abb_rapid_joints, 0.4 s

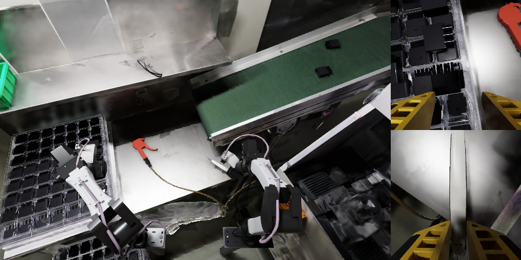R joints -1 84 48 -41 -20 -53, 281 -174 61, 22 35 -91, 82 -57 -3, 16. L joints 47 76 66 -56 16 35, 240 424 178, 46 11 -88, 17 -98 -3, 51. Camera -117 21 983, 57 -2 -82, -1 -100 2
T_ROB_R: MoveAbsJ [-0.5,84.5,48.2,-40.7,-20.2,-52.7], vmax, fine, tool0;
T_ROB_R: g_MoveTo 15.6;
T_ROB_L: MoveAbsJ [47.1,76.2,66.4,-56.1,16.0,34.6], vmax, fine, tool0;
T_ROB_L: g_MoveTo 50.8;

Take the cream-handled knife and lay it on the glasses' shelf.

T_ROB_R: MoveAbsJ [11.1,76.3,47.4,-43.9,-23.6,-56.1], vmax, fine, tool0;
T_ROB_R: g_MoveTo 0.0;
T_ROB_L: MoveAbsJ [45.1,69.3,59.8,-57.7,27.5,51.3], vmax, fine, tool0;
T_ROB_L: g_MoveTo 50.0;
